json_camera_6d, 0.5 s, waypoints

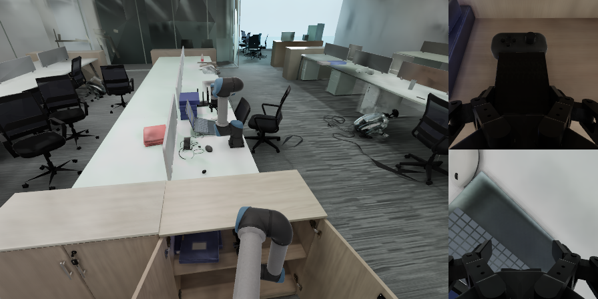R -100 -388 2343, -1 85 53, 75 35 -56, 80. L 119 608 1453, -10 25 96, 99 -6 12, 69. Camera 1342, 0 -85 -53
{"right": {"position": [-0.100, -0.388, 2.343], "rotation": [0.662, -0.393, 0.638, 0.750, 0.355, -0.559], "gripper": 0.080}, "left": {"position": [0.119, 0.608, 1.453], "rotation": [-0.089, -0.965, 0.246, 0.991, -0.061, 0.119], "gripper": 0.069}}

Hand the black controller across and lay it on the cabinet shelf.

{"right": {"position": [-0.089, -0.432, 2.547], "rotation": [0.892, -0.235, 0.386, 0.452, 0.471, -0.757], "gripper": 0.080}, "left": {"position": [0.119, 0.611, 1.457], "rotation": [-0.088, -0.965, 0.246, 0.991, -0.061, 0.117], "gripper": 0.030}}
